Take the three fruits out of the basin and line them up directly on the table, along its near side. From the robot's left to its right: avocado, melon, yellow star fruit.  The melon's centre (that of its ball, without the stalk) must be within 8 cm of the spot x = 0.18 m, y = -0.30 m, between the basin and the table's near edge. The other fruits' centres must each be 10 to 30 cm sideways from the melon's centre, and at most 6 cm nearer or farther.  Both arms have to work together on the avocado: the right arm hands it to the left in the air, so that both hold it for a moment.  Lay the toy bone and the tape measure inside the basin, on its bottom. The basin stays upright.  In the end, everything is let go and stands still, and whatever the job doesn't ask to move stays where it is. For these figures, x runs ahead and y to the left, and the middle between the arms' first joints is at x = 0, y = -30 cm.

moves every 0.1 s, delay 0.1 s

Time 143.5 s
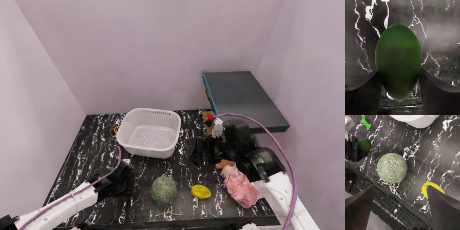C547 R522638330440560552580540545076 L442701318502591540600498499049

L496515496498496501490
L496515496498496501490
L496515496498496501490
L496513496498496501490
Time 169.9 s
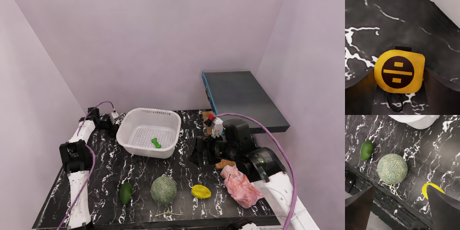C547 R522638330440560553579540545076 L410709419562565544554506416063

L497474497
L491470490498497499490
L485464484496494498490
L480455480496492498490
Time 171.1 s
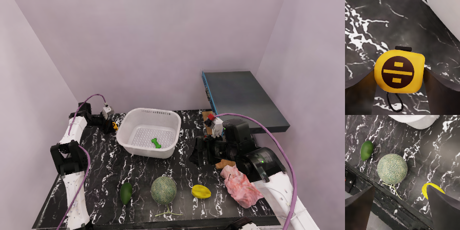C547 R522638330440560553579540545076 L404696415560565547560502420063

L495481496
L495486498
L496495499
L498505500
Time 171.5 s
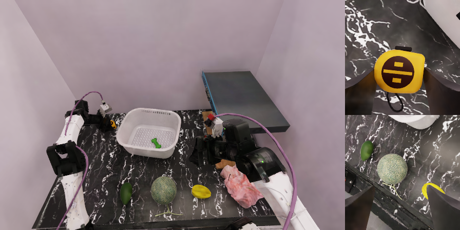C547 R522638330440560553579540545076 L403689414559564549562504422063

L500510500
L501510500
L501510501
L501510501
L501509501
L501509501
L501509501
L501509501
L500508501
L500505501
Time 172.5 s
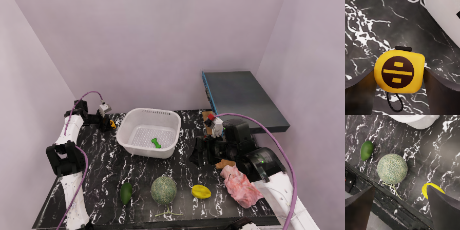C547 R522638330440560553579540545076 L403690414559564549562503422063

hold
L501497501
L501495501
L501496501
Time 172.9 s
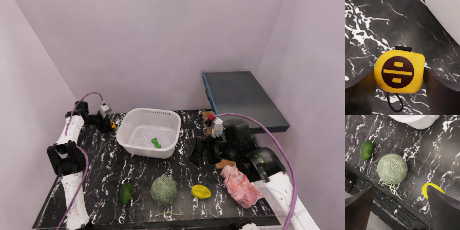C547 R522638330440560553579540545076 L403692414559565548562502422063

L501495501
L501496501
L506475495506503500490
L512454490510505500490
L518435484513507499490
L516431491515507499490
L519419492520508499490
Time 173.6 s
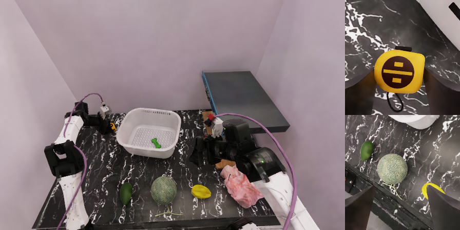C547 R522638330440560553579540545076 L404685410559564549562503421063

L529429489519510498490
L537439483517511497490
L546452483511510500490
L551460486506509504490
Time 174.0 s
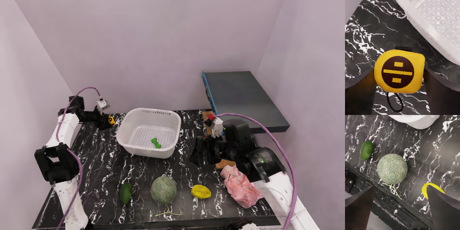C547 R522638330440560553579540545076 L410672406562559552558511419063

L543469491503507505490
L540483490499504506490
L535489488496501507490
L533494488495499508490
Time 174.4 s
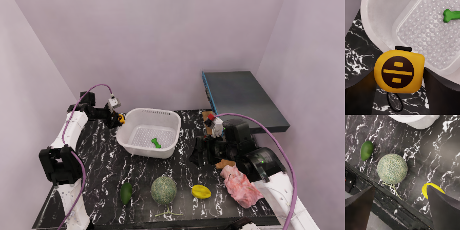C547 R522638330440560553579540545076 L426667404564561546549514414063

L536495487494499509490
L539495487495499509490
L538496489495499509490
L533508490495500507490
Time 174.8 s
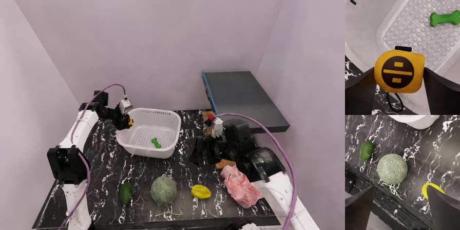C547 R522638330440560553579540545076 L439669401560569540546512412063

L528517491495501505490
L521524493495501504490
L515536494495503501490
L512544496497505499490
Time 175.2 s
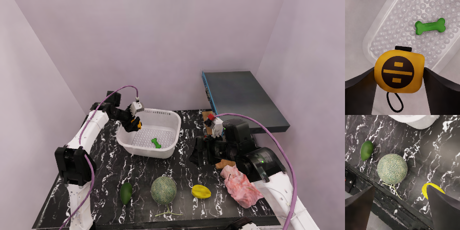C547 R522638330440560553579540545076 L450672397558573535542510410063

L512548498498506497490
L514547501500507496490
L516542505503508495490
L515537507505508494490
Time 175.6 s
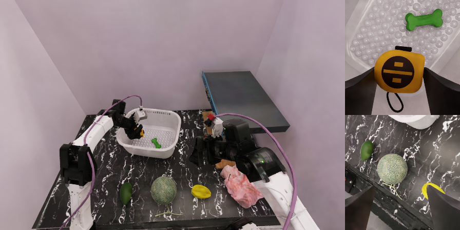C547 R522638330440560553579540545076 L451686394559576529540504408063

L514537507504507495490
L513534507504506496490
L512529508504505497490
L511525507504505497490
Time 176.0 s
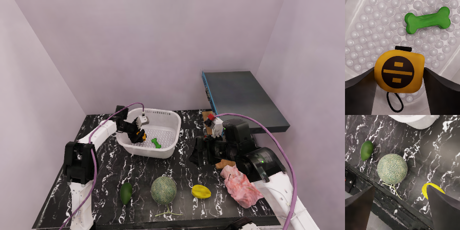C547 R522638330440560553579540545076 L453698395561574528537505407063

L509519505503504497490
L508516504502504497490
L507515502502504497490
L507516501501504497490
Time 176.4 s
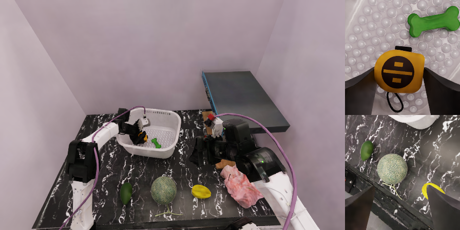C547 R522638330440560553579540545076 L454702397561573530537506407063

L507516500501504498490
L507516500500504498490
L507516499500504498490
L507514499500504498490
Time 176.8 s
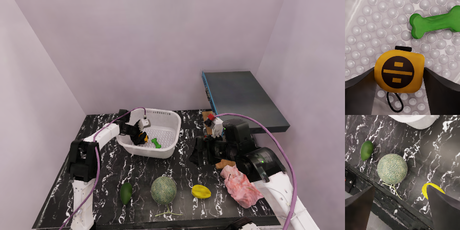C547 R522638330440560553579540545076 L454704398562573530537507407063

L506511498501504498490
L506510498501504498490
L506509498501503498490
L506507498500503498490
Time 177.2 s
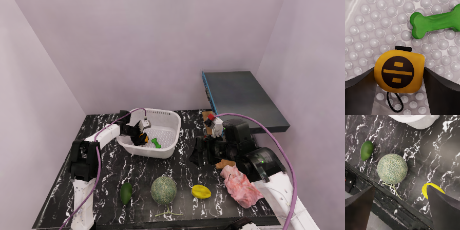C547 R522638330440560553579540545076 L454706398562573529537507407063

L506506498500503498490
L506506498500503498490
L506506498500503498521
L506506497500503498521
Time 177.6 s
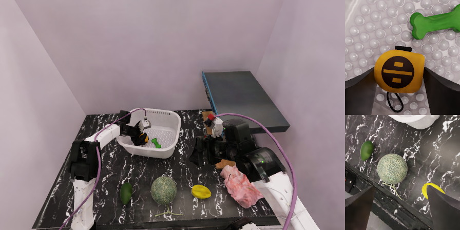C547 R522638330440560553579540545076 L454706398562573530536507407063

L504505497500503498520
L501506497
L499505497
L498504498
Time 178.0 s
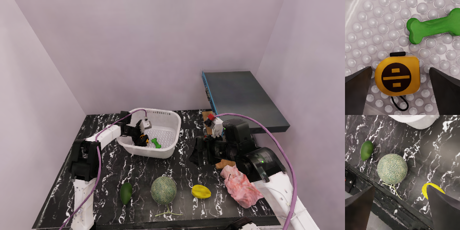C547 R522638330440560553579540545076 L456707398565571529534507406083

L498503498
L498501499
L498501499
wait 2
L498479498
L497457497
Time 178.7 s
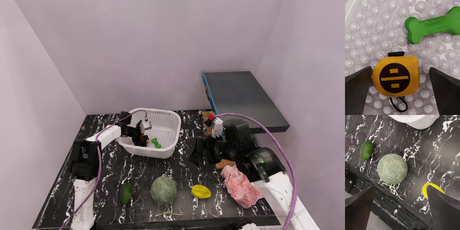C547 R522638330440560553579540545076 L456707397565571528533506406083

L494436496499499505500
L491415499501498508500
L491425500503498507500
L485426490502496506500
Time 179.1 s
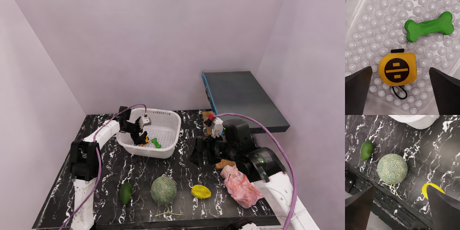C547 R522638330440560553579540545076 L456697398563573526533505406083

L482430479501495505500
L478422475502494502500
L483429482505495501500
L480422482507494498500
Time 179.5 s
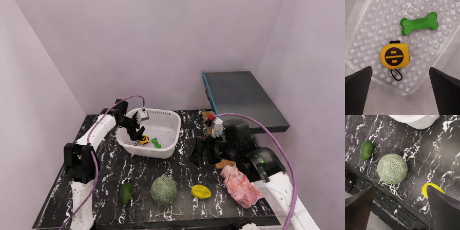C547 R522638330440560553579540545076 L453681392561575525534504406083

L473421481506492496500
L465420477504491493500
L471433481503492494500
L481448486503494495500
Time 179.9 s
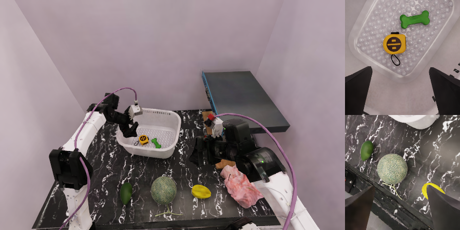C547 R522638330440560553579540545076 L446666388561573531540506408083

L494465489502497496500
L499477491501498497500
L499479493501498498500
L499478494502498498500
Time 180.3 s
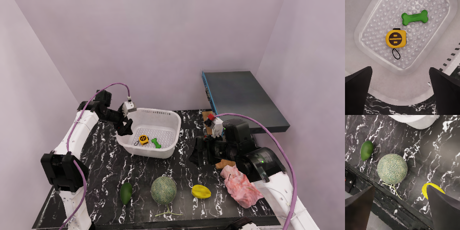C547 R522638330440560553579540545076 L444662387562572532540506409083

L499478495503498498500
L499480497503498498500
L498484499503499499500
L498492501
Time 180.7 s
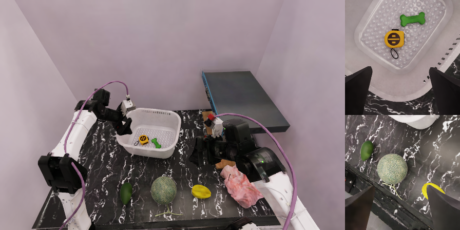C547 R522638330440560553579540545076 L445658385563571533542506409083

L498502502
L498508501
L498508501
L498508501
L499508501
L499508501
L499508501
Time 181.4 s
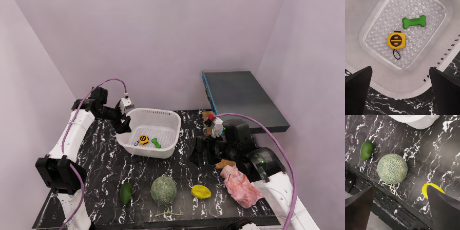C547 R522638330440560553579540545076 L444655385563569535542508410083

L499508501
L500507501
L500507501
L500506501
L500506501
L500505502
L500502502
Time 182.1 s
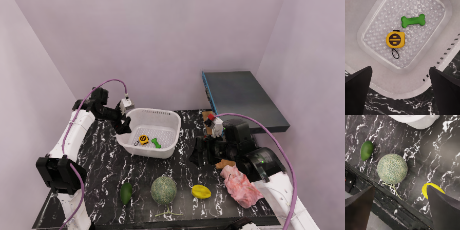C547 R522638330440560553579540545076 L444656385563570534542506410083

hold
L500498501
L500497501
L500497501
